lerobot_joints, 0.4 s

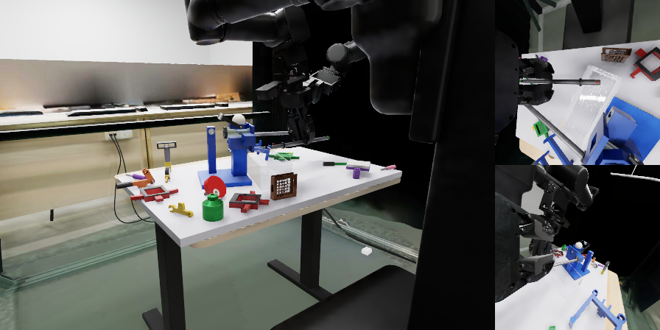R joints 82 -132 -62 -83 -114 42 53, 408 -65 224, -21 93 -31, 41 -21 -89, 35. L joints -85 27 -89 -117 -83 -77 -17, 299 -12 125, -1 -25 -97, 100 7 -3, 12. Camera -407 690 313, 79 -55 -26, -57 -82 0
{"right_j1.pos": 81.8, "right_j2.pos": -132.3, "right_j3.pos": -62.1, "right_j4.pos": -83.3, "right_j5.pos": -113.8, "right_j6.pos": 42.1, "right_j7.pos": 53.2, "right_grip.pos": 43, "left_j1.pos": -84.9, "left_j2.pos": 27.2, "left_j3.pos": -88.5, "left_j4.pos": -116.6, "left_j5.pos": -82.6, "left_j6.pos": -77.1, "left_j7.pos": -16.9, "left_grip.pos": 14}

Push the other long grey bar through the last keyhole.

{"right_j1.pos": 81.8, "right_j2.pos": -132.3, "right_j3.pos": -62.1, "right_j4.pos": -83.3, "right_j5.pos": -113.8, "right_j6.pos": 42.1, "right_j7.pos": 53.2, "right_grip.pos": 44, "left_j1.pos": -92.7, "left_j2.pos": 29.8, "left_j3.pos": -95.7, "left_j4.pos": -124.3, "left_j5.pos": -104.7, "left_j6.pos": -71.2, "left_j7.pos": 9.6, "left_grip.pos": 0}
